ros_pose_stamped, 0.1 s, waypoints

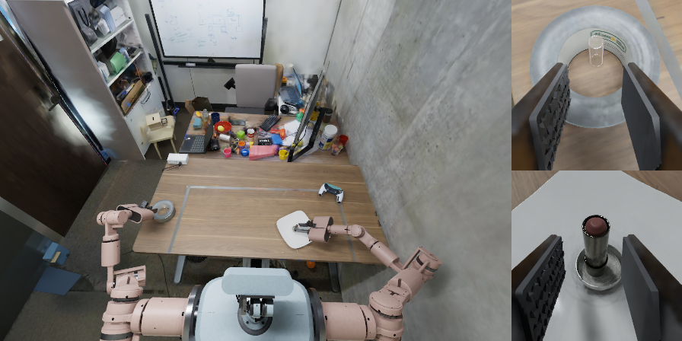R 498 -269 63, 33 69 -64, 91 -42 1, 31. L 549 589 128, 59 -21 -78, -35 -94 -1, 29. Camera -81 18 1271, 64 -1 -77, 2 -100 3
right_pose: {position: {x: 0.4975, y: -0.2687, z: 0.0627}, orientation: {x: -0.764, y: -0.488, z: -0.358, w: 0.224}}
right_gripper: {position: 0.0313}
left_pose: {position: {x: 0.5486, y: 0.5889, z: 0.1282}, orientation: {x: 0.929, y: -0.167, z: 0.325, w: 0.054}}
left_gripper: {position: 0.0289}

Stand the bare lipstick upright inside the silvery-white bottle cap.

right_pose: {position: {x: 0.4829, y: -0.2999, z: 0.1045}, orientation: {x: -0.766, y: -0.487, z: -0.358, w: 0.220}}
right_gripper: {position: 0.0322}
left_pose: {position: {x: 0.5485, y: 0.5887, z: 0.1280}, orientation: {x: 0.931, y: -0.165, z: 0.320, w: 0.056}}
left_gripper: {position: 0.0279}
